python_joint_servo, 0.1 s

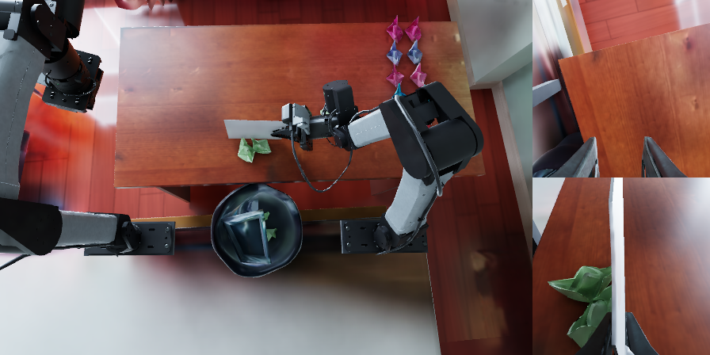R joints 22 116 37 30 -57 -45, 267 -48 76, 1 91 -42, 100 -1 0, 8. L joints -4 89 89 -89 -12 -83, 266 329 284, 3 21 -98, 98 -18 0, 29. Camera 2 3 867, 18 -3 -98, -1 -100 3
right.servo_j([0.389, 2.025, 0.641, 0.517, -0.992, -0.777])
right.gripper.move(0.008)
left.servo_j([-0.065, 1.549, 1.561, -1.560, -0.218, -1.451])
left.gripper.move(0.029)

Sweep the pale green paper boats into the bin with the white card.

right.servo_j([0.386, 2.024, 0.638, 0.521, -0.994, -0.775])
right.gripper.move(0.000)
left.gripper.move(0.030)
